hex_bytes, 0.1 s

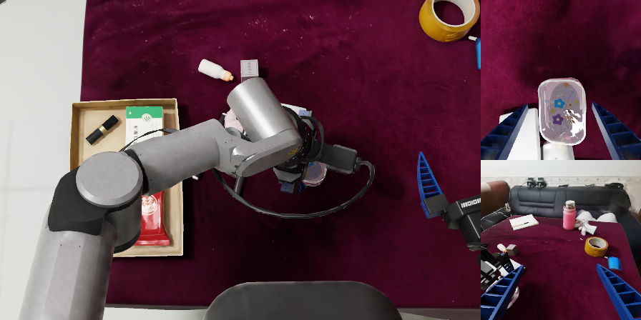R 335 905 224, -26 26 93, 96 1 27, 102. L 125 1101 256, 32 95 1, -24 9 -97, 88. Camera 1151, 0 97 23, 100 0 0

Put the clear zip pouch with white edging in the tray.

8008008008008008000007F480381880080080022D
